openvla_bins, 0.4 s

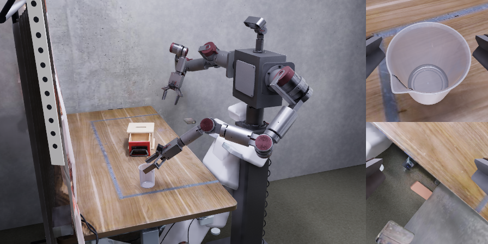R -93 -129 2422, -31 92 23, -84 -38 40, 82. L -175 207 1659, -81 56 20, 0 -34 94, 83. Camera 857, 0 -94 -34

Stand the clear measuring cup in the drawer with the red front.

128 128 128 128 128 128 253 128 128 128 127 128 128 133
